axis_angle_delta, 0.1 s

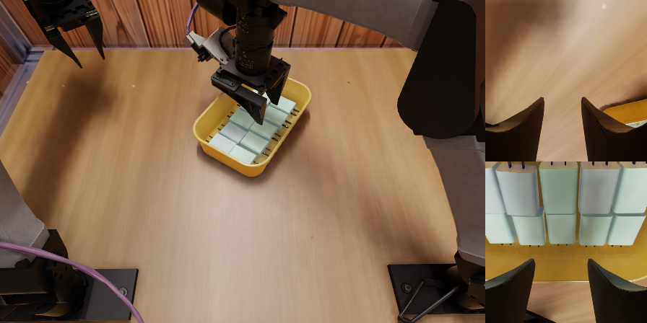R 312 -11 83, 4 4 -100, 83 -55 1, 55. L 381 311 152, 12 8 -99, 57 -82 1, 39. Camera -59 40 504, 51 -1 -86, -2 -100 1

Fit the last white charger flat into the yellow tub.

right position: 0.2 0.9 8.3; rotation: 0.72 -0.69 0.01 14.4; gripper: 7.7
left gripper: 3.8
